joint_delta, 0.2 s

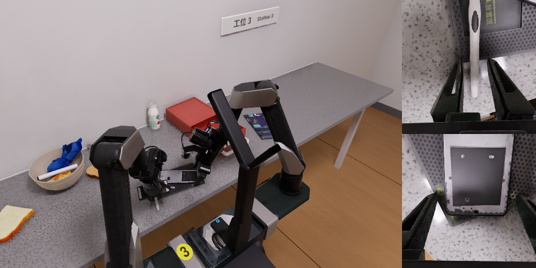R joints 47 112 -43 -11 0 -9, 240 -60 22, 25 36 -90, 82 -57 0, 89. L joints -45 106 -36 -5 8 -24, 231 128 22, 30 -18 -94, -33 -94 7, 32. Camera -393 373 800, 65 -47 -60, -59 -81 0

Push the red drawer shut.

R502484491523498503501 L499488488528499496501
